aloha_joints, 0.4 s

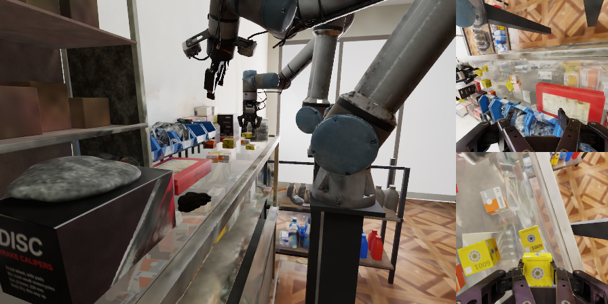R joints 62 -96 135 -129 -91 -99, 382 -365 91, 0 0 -100, -95 32 0, 43. L joints 79 -119 133 -130 -118 -17, 363 252 293, 31 -53 -79, 9 84 -54, 74. Camera 105 1018 264, 27 -94 -19, -96 -27 0
[1.381, -2.083, 2.319, -2.270, -2.054, -0.292, 0.84, 1.081, -1.669, 2.351, -2.252, -1.581, -1.726, 0.50]

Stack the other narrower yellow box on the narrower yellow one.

[1.381, -2.083, 2.319, -2.270, -2.054, -0.292, 0.84, 0.960, -1.628, 2.350, -2.296, -1.581, -2.185, 0.04]
